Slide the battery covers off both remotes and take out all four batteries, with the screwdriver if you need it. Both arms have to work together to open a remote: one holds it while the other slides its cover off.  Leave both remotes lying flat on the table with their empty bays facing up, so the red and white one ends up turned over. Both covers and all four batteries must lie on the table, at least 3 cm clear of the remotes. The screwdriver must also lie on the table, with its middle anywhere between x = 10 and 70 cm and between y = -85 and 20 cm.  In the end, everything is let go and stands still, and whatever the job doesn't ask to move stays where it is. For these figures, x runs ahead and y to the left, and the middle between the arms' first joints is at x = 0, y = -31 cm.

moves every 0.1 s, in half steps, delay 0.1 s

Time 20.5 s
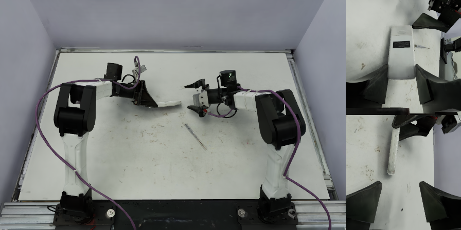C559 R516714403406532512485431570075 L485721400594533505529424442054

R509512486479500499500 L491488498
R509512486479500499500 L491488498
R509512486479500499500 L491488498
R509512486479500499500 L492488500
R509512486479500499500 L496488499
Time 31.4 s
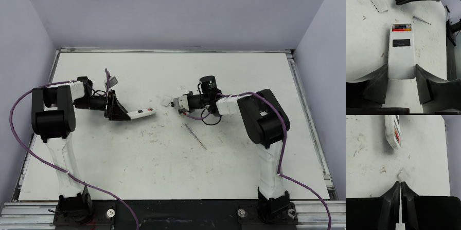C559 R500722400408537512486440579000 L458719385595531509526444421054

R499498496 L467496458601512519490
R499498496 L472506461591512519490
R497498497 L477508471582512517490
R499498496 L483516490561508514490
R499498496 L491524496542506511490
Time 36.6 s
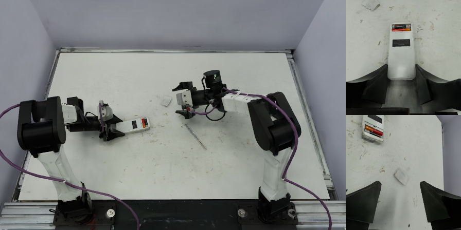C559 R505710398408538512486441579078 L453728376592532521522500403054

R662468568467548481500 L499504496
R672494564460552479500 L499502496
R678502546458554477500 L499502496
R681500535458554479500 L499502496
R686506519454556480500 L499504496
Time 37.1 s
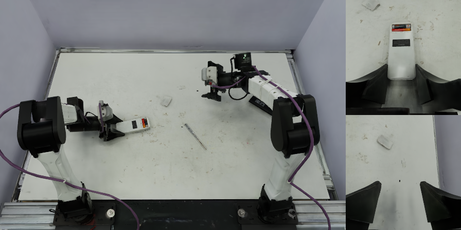C559 R534701410418548529504454589078 L453728376592532521522500403054

R688508511454556480500 L499502496
R688516494453556483500 L499502496
R686524480451556485500 L499502496
R684538462447556486500 L499504496
R681544451446556488500 L499504496
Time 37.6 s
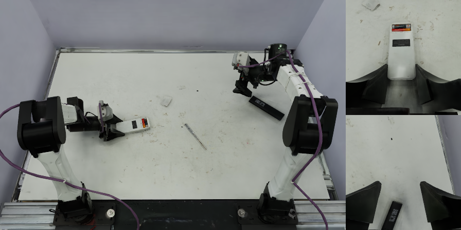C559 R571699412435564542533474591078 L453728376592532521522500403054

R674548438444556491500 L500502498
R671550424445556493500 L500502498
R643566429451548493500 L500502498
R617582437457538494500 L501502498
R571588461470524495500
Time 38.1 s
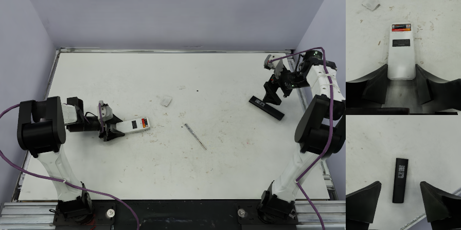C559 R598705403449575542557493582078 L453728376592532521522500403054

R537594473479514497500 L500504498
R516574482483508498500 L500504498
R517550492491508496500 L500502498
R518530500495506495500
R516524500495506495500
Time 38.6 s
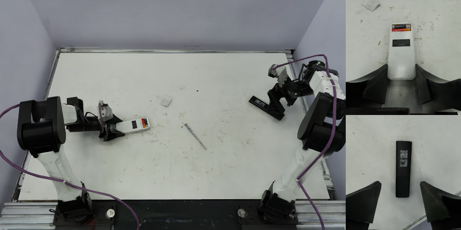C559 R603714399452579537562501578078 L453728376592532521522500403054

R516524496493506498500
R515524494493506498500 L501504498
R513524495493506498500 L500502498
R513522495493506498500 L500502498
R513524495493506498500
R513524493493506498500
R513524493493506498500
R513524493493506498500
R513522493493506498500 L501502498
R513522495493506498500 L501502498
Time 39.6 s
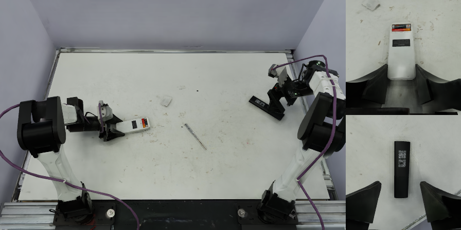C559 R603715399452579538562500578078 L453728376592532521523500403054

R513522493491506498500 L500502498
R513522493491506498500
R513522493491506498500
R513522493493506498500 L501502498
R513522493493506498500 L500502498
R513520493493506498500
R511520493493504498500
R509520496494504499500
R509518496494504499500
R509518496494504499500
R507518496494504499500
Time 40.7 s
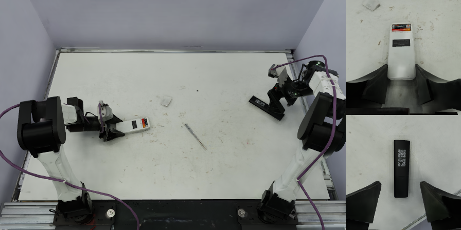C559 R603715399453580538563500578078 L453728376592532521523500403054

R507516496496504499500
R509530494496502499500
R510544491496500499500
R510558491
R511568493
R514566497
R514558499
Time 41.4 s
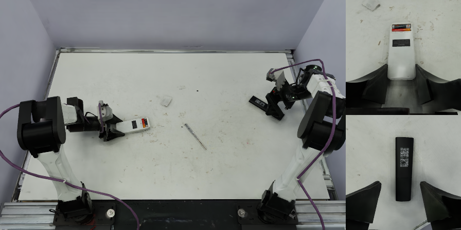C559 R603721398452580536563502578078 L453728376592532521523500403054

R515550501
R515544501
R515540501
R514538499
R514530499
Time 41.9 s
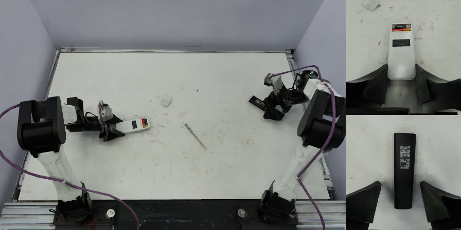C559 R603727398452580536562502578078 L453728376592532521523500403054

R514524497
R513520495
R513518495
R513518493
R513520493
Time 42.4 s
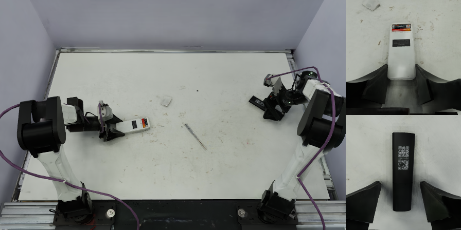C559 R603728399453580537562501578078 L453728376592532521523500403054

R513520493
R513518493
R513520493
R513520493
R513520493
R513520493
R513520493
R513518493
R510518491
R507512494
R504512493
R502512493
R502512493
R502512493
R502512493
R502512493
R502512493
R502510493496500499460
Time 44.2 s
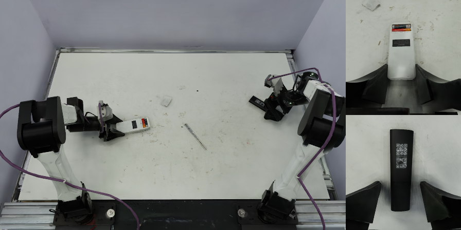C559 R604729399453580537562500578078 L453728376592532521523500403054

R502510493496500499460
R500510490494500499460
R497510488492502502460
R497510488492502502461
R497510488492502502461
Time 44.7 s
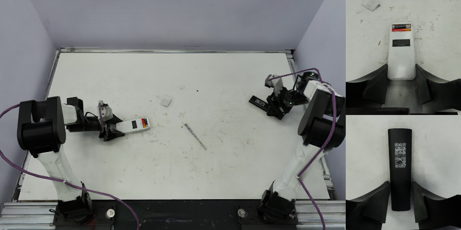C559 R605729399454580538562499578040 L453728376592532521523500403054

R497510488492502502490
R497510488492502502490
R497510488492502502490
R497508488494502501490
R498508490494500501490
R498508490
R498508490494502501490
R495478481
R491448469494502499490
R480406451
R471364437498502499490
R430362441503490497490
R393378449512478497490
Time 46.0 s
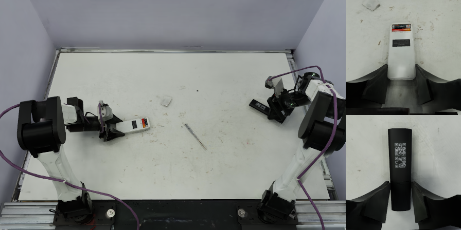C559 R602720391454582533563504578040 L453728376592532521523500403054

R354422448508470500490
R327460447505464503490
R327474449505464503490
R336470457511468502490
R341460470517470502490
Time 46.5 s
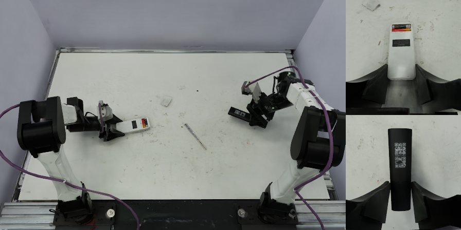C559 R575716378448583519545508589040 L453728376592532521523500403054

R340458476519470504490
R338460477519470504490
R336464475518472506490
R333466472516472506490
R333464474516474508490
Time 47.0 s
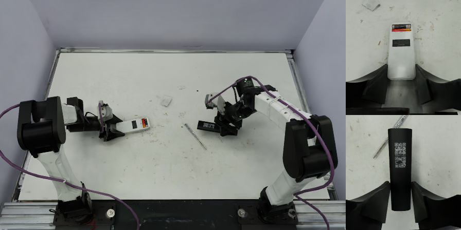C559 R542716367446584505520507598040 L453728376592532521523500403054

R331464474517474510490
R328466477515474511490
R323466481513474513490
R316460486514472515490
R314456487516472517490
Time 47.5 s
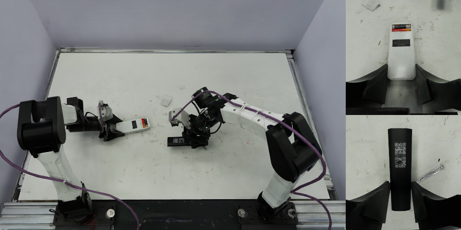C559 R516718356448585493500508600040 L453728376592532521523500403054

R313454483514472517490
R330468487514478517490
R352480490512486518490
R383496499510494516490
R399502506510500516490
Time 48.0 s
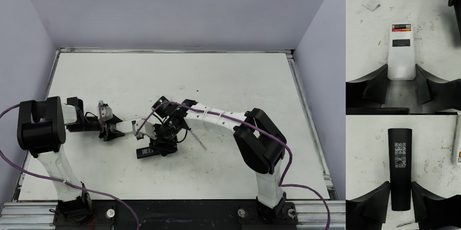C559 R489722349450585485482507598040 L453728376592532521523500403054

R413498517511502520490
R422492519513502521490
R437486519513500521490
R446490517513500520490
R456496513510500516490
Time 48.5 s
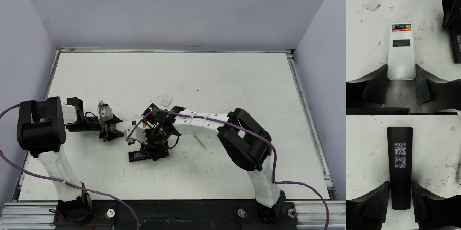C559 R482729349449585486483506598040 L453728376592532521523500403054

R461504509510498514490
R468508504507498511490
R473512500504498509490
R479512497504498507490
R482512494503498505490
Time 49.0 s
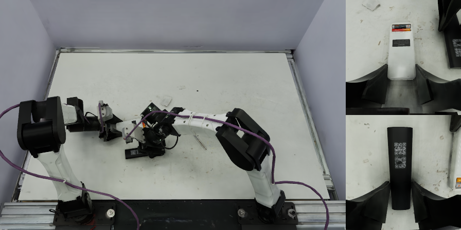C559 R478729351445583489484502599040 L453728376592532521523500403054

R486512491
R486512491
R486512491
R486512491
R487512491
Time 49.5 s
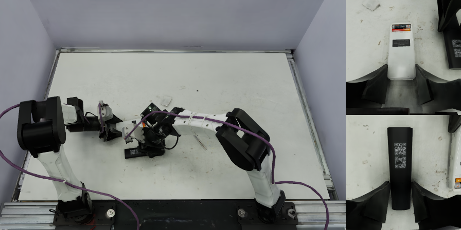C559 R478729351444582490484502599040 L453728376592532521523500403054

R487512491
R487512491501496504535 L500502500500500500532
R487512491500496502535 L500502500500500500532
R487512491500496502533 L500502500500500500530
R491514490500496500506
R494514491
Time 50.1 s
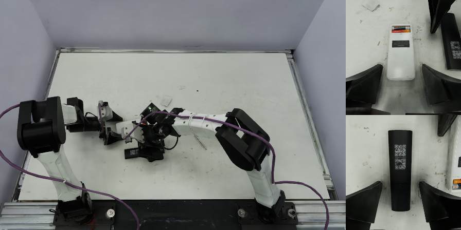C559 R477729351443582490484501599073 L453728376593531521523499403084

R494514491
R494514491
R496494491 L498470500
R498474492501498496500 L498438500
R502450493499500496500 L501394496
R507426494 L504354493
R503422497498500517500 L517372459509504494500
R499416502501500537500 L530410421509506494500
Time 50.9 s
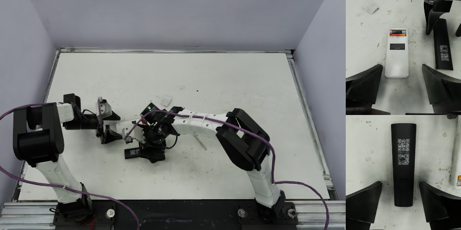C559 R480728350449585487484506599074 L453715373591536522524499403084

R491418506501498555500 L542468375504508493500
R484416512500496570500 L550504348500510492500
R467418518504494569500 L552524391504510491500
R459424516506492567500 L552530440510510491500
R451426512509492553500 L539530491515506492500
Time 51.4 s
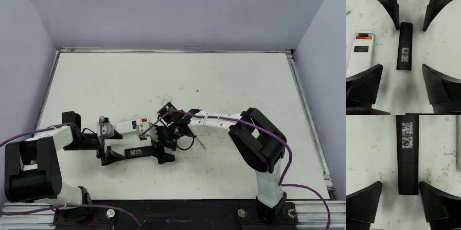C559 R487728349433573485487508599074 L460718347591538517521492403084

R453432509510492543500 L525528519517504492500
R457440508510492533500 L514518532519502491500
R463446509511494528500 L512516532519504491500
R467454508510494524500 L512514524518504490500
R470462505508494523500 L513510521518506490500
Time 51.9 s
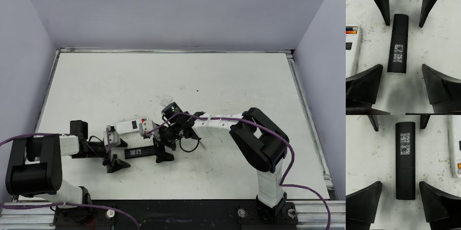C559 R484727350426566485485506599074 L461727347591538518522493403084

R471462507507494521500 L513504520516506490500
R471464507507494521500 L512504516513506493500
R472464505507494519500 L510502508509506494500
R474466504504494518500 L509502504505506495500
R476466504504494518500 L508500500503504497500
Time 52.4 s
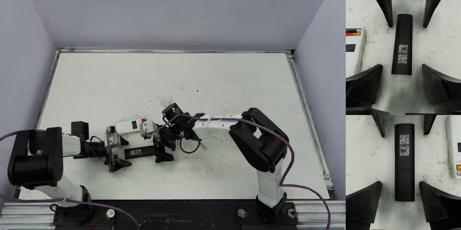C559 R484727350425565486485504599074 L462728349592535520521498402084

R476464504504496518500 L508500500503504497500
R476462504504496518500 L508500498
R476462504504496518500 L508500498
R476462504504494518500 L508500498
R476462504506494515500 L508500498
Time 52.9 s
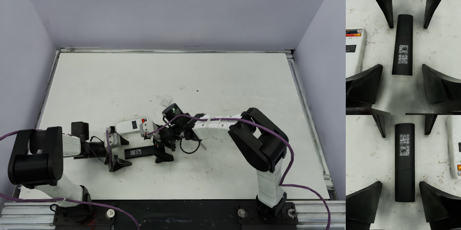C559 R484728350425564486485504599074 L462728349592534520521500402084

R476462504506494515500 L508500498
R476462504506494515500 L508500498
R476462504506494515500 L508500498
R477462506506494515500 L508500498
R477462506506494515500 L506500499
R479462505506496515500 L506498499
R479464505506496515500 L503498497
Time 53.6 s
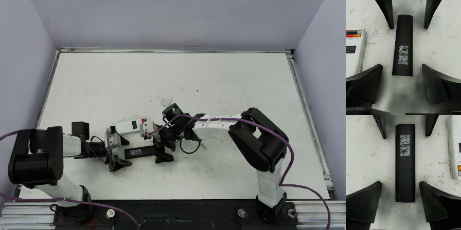C559 R484727350425564485484505599074 L462728349592534520521500402084

R479464505506496515500 L503498497
R479464505506496515500 L503498497
R481464505505496513500 L504498499
R481466505505496513500 L504498499
R481466505505496513500 L504498499
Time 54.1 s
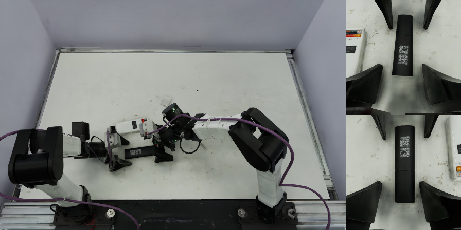C559 R483727350424564485484504599074 L462728349592534520521500402084

R481466505505496513500 L504498499
R482466504505496513500 L504498499
R481466505505496513500 L504498499
R481466505505496513500 L504498499
R482466504505496513500 L504498499
R482466504505496513500
R481466505505496513500
R482466504505496513500 L500502502500502500460
R481466505505496513500 L500504502500502500460
R481466505505496513500 L500504502500502500460
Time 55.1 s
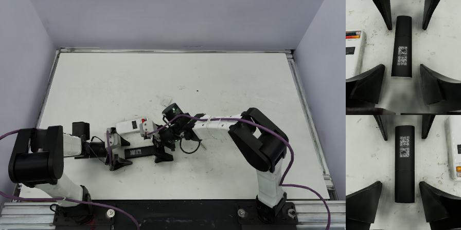C559 R483727350424564485484504599074 L463728349593532519520500402061

R482466504505496513500 L497504505500500502460
R481466505505496513500 L497504503501498504460
R481466505505496513500 L497504503501498504461
R481466505505496513500 L497504503501498504461
R481466505505496513500 L496504501499498504461
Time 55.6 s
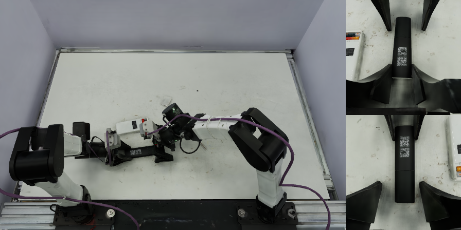C559 R483727350424564485484504599074 L463728349593531518519500402041

R482466504505496513500 L496504501
R482468504505496511500 L496504501
R486470503504498509500 L497504503
R489472505504498509500 L497504503
R489474505504498507500 L497504503
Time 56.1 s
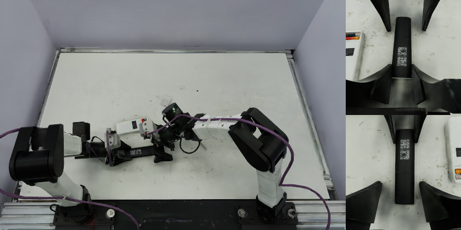C559 R482726350423562485483504598074 L463728349593531518519500402041

R489474505504498507500 L496504501
R489474505504498507500 L496506501
R489474507504500507500 L496506501
R489474507504500507500 L496504501
R489474507504500507500 L496506501
R491476506504500507500 L496506501
R491476504504500507500 L496504501
R491476506503500505500 L496504501
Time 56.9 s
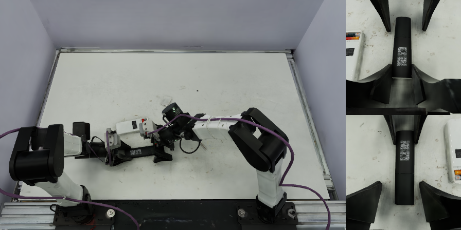C559 R482726350422561484483503598074 L463728349593531518519500402041

R493478504503500505500 L496504501
R493478504503500505500 L497504503
R493478504503500505500 L497504503
R493478504503500505500 L496506501
R493478504503500505500 L496504501
R493478504503500505500 L496504501
R495478503503498505500 L496506501
R495480503 L496504501
R495486503 L496504501
R497494503 L496504501
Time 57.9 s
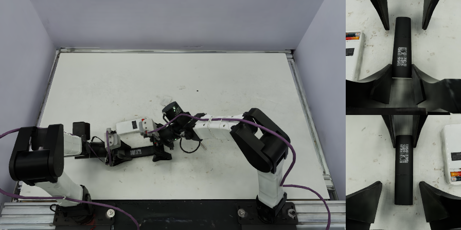C559 R481724350421559485483502598074 L463728349593531518519500402041

R497496505 L497504503
R497496505 L497504503
R499498506502500500460 L497504503
R504498507502502500460 L496504501
R502500508502502500469 L496504501
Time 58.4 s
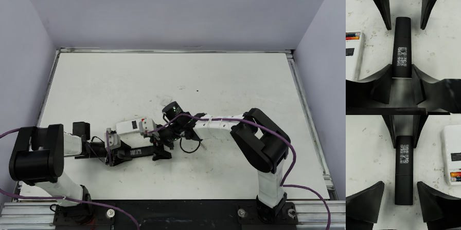C559 R481724350421559484482502598051 L463728349593531518519500402041

R502502508 L496506501
R502508508 L496504501
R502514508 L496504501
R511532504499502496500 L496504501
R520552497496504491500 L496504501
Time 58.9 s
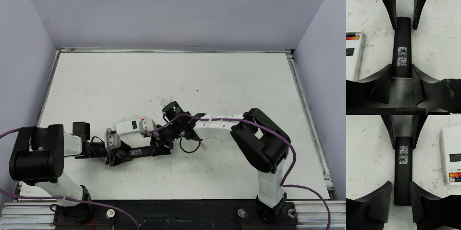C559 R481723351420559485482501598034 L463728349593531518519500402041

R552596477485508471500 L497504503
R583636460474510451500 L497504503
R620656453468516434500 L497504503
R665686440461522413500 L496504501
R687690439457526407500 L496504501
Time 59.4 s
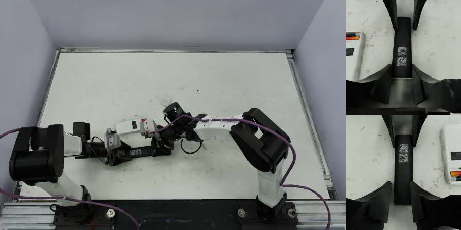C559 R481724350420558485483501598034 L463728349593531518519500402041

R711698435455530398500 L496504501
R710690440456530402500 L496504501
R712686441458528403500 L497504503
R699672446461526413500 L497504503
R679654447463522422500 L497504503
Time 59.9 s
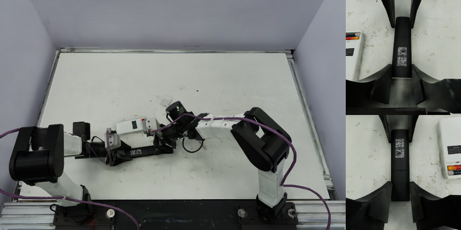C559 R484725353420559487485501599034 L463728349593532518519499402041

R647634455471516437500 L495504503
R609608464478508452500 L495504503
R600608462481506453500 L494504501
R599614458478508452500 L494504501
R597614458478508450500 L495504503
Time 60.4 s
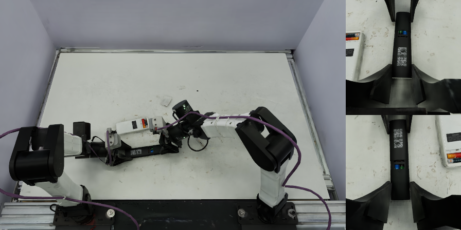C559 R489726354420559488487504599035 L463728349593532518519500402040

R595614459478508450500 L495504503
R595614459478508450500 L495504503
R595614459478508450500 L495504503
R595614459478508450500 L495504503
R595614459478508450500 L494504501
R547562474492500475525 L494504501
R498510492505490503525 L495504503
R522512497505490505520 L495504503
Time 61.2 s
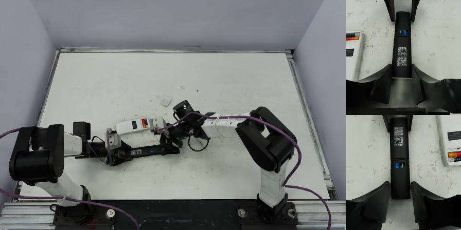C559 R490727353422561487487504599049 L463728349593532518519500402040

R537504510506492507500 L495504503
R541516507503494503500 L495504503
R535524502 L494504501
R512526491502494500500 L494504501
R501530485500494498500 L494504501
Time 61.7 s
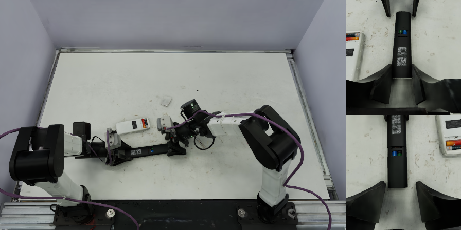C559 R495728355420559488486501599060 L463728349593532518519500402040

R501528485500494498500 L495504503
R501526487 L495504503
R503528485497494497500 L495504503
R504530483497494495500 L495504503
R506530482497496495500 L497504503
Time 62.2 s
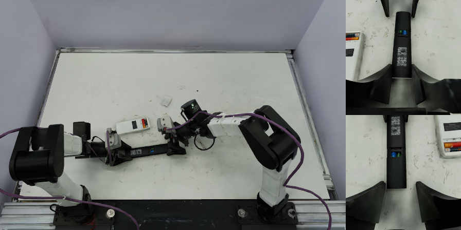C559 R495727356419558489486499599060 L463728349593532518519500402040

R506530482497496495500 L496502501
R506530482497496495500 L496502501
R506530482495496495500 L496504501
R506530482495496495500 L496502501
R506530482495496495500
R506530482494496493500
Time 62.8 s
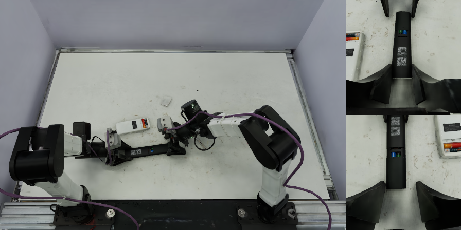C559 R494727356419557489486499599060 L463728349593532518519500402040

R506530482494496493500
R506532480494496493500
R506530482494496493500
R506532482494496493500
R506530482494496493500
R506530482494496493500
R506532482494496493500
R506532480494496493500
R506532482494496493500
R506530482494496493500
R506530482494496493500
R506532480494496493500
R506532480494496493500
R506532482494496493500
R506530482494496493472
R506530482494496493472
R506530482494496493478
R505530486499496494500
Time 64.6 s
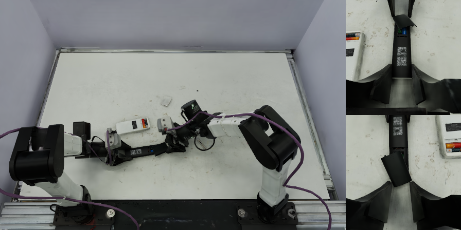C559 R495727355419557488485500599034 L463728349593532518519500402040

R505530488499496494500
R505528488499496494500
R504528489499498494500
R504528489499498494500
R505528488497498495500
R504528489497498495500
R504528489497498495500
R506514490497498495500
R507500494497498495500
R510476498497498495500
R511452502497498495500
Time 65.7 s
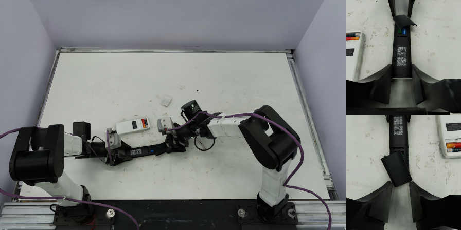C559 R495728355419558487485501599033 L463728349593532518519500402040

R536428497
R560408494
R599442460
R624486425
R625534396492494494500
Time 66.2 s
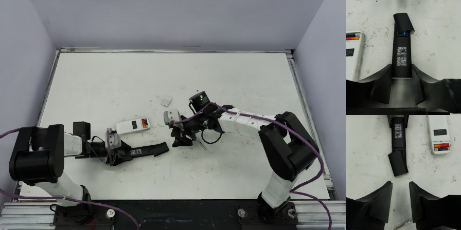C559 R503714355418557490486497599032 L463728349593532518519500402040

R616558390490492492500
R572552429493492496500
R540546460495494497500
R516542480496494499500
R507544488
